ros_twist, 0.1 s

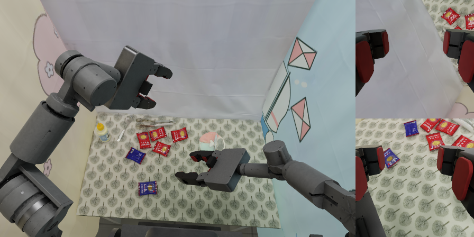R 372 -16 225, 23 65 -72, 85 -50 -17, 105. L 574 115 535, 50 -29 -82, -65 50 -57, 106. Camera 37 11 1261, 49 3 -87, 6 -100 0

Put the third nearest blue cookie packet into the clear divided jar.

right_twist: {linear: {x: -0.014, y: 0.046, z: -0.017}, angular: {x: 0.05, y: 0.00, z: 0.00}}
right_gripper: {position: 0.105}
left_twist: {linear: {x: 0.000, y: 0.000, z: 0.000}, angular: {x: 0.00, y: 0.00, z: 0.00}}
left_gripper: {position: 0.106}
